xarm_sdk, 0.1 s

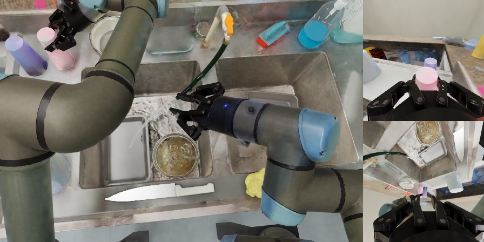R 387 21 617, 47 65 -60, -82 57 -2, 36. L 713 412 444, -23 85 -47, 97 26 0, 58. Camera 163 59 1175, 31 -7 -95, -10 -99 4
right.set_servo_cartesian([387.3, 20.8, 616.9, -178.1, 53.4, -123.5])
right.set_gripper_position(353)
left.set_servo_cartesian([712.5, 412.0, 444.1, 179.7, -62.0, 105.3])
left.set_gripper_position(561)

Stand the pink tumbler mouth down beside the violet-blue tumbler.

right.set_servo_cartesian([387.4, 20.8, 616.8, -178.0, 53.4, -123.4])
right.set_gripper_position(351)
left.set_servo_cartesian([712.8, 412.8, 435.6, 180.1, -61.2, 105.0])
left.set_gripper_position(173)
